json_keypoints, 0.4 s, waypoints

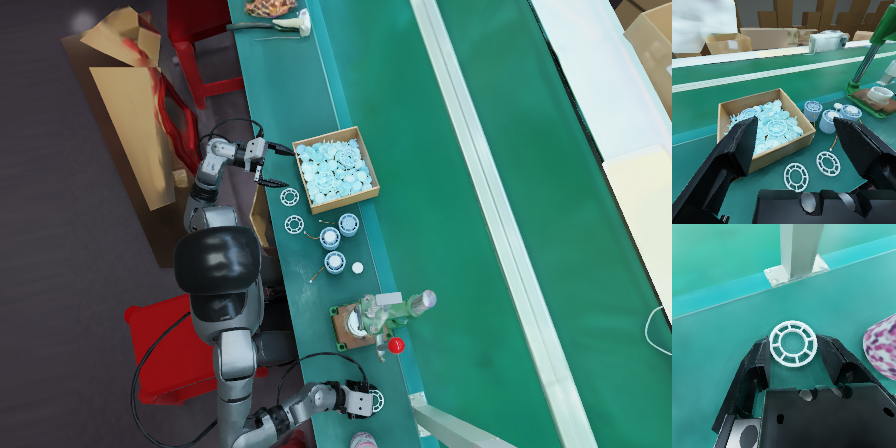R 256 -304 9, 76 -26 -59, -32 -95 0, 51. L 163 286 176, 91 -34 -25, -35 -94 0, 80. Camera 188 -177 1196, 6 28 -96, 98 -20 0
{"right": {"points": [164.8, -272.9, 80.8, 267.7, -270.2, 9.6, 244.8, -337.5, 9.4]}, "left": {"points": [54.5, 326.4, 205.9, 146.2, 239.2, 176.2, 180.8, 332.8, 175.7]}}

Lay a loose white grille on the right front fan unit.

{"right": {"points": [150.1, -261.7, 107.2, 250.8, -253.0, 35.7, 237.5, -311.9, 35.4]}}
